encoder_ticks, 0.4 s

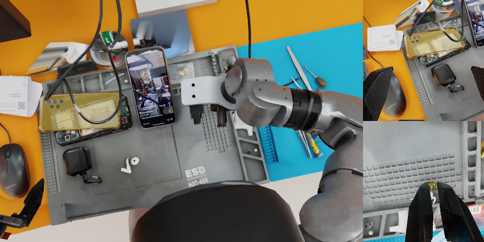R joints -53 -41 52 -24 -3 80 65, 236 -77 40, 3 24 -97, 99 -17 -1, 8. L joints 22 39 72 -48 -19 71 -81, 162 273 173, 74 -33 -59, -38 -92 4, 82. Camera 104 18 698, 17 -4 -98, -21 -98 0
1442,1582,2642,1777,2015,2958,2789,8,2301,2486,2864,1496,1836,2859,1128,82

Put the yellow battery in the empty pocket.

1512,1548,2618,1650,2007,3001,2769,0,2301,2486,2864,1496,1836,2859,1128,82
